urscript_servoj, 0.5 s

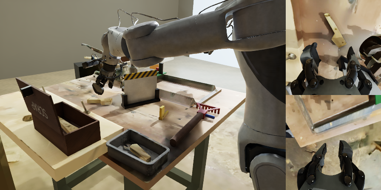R joints -115 62 73 -81 -23 -57 -31, 439 -394 199, 12 41 -91, 96 -28 0, 34. L joints 6 -67 -14 -51 12 37 -66, 628 231 82, 32 7 -94, 20 -98 -1, 76. Camera -155 789 427, 64 -67 -37, -73 -69 0
servoj([-2.0119, 1.0876, 1.2789, -1.4154, -0.4037, -0.9994, -0.5324]) # right
rq_move(184) # right
servoj([0.1102, -1.1674, -0.2515, -0.8983, 0.2090, 0.6528, -1.1522]) # left
rq_move(94) # left

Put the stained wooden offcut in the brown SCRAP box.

rq_move(182) # right
servoj([0.1265, -1.2697, -0.2729, -0.7384, 0.1994, 0.7130, -1.0900]) # left
rq_move(93) # left
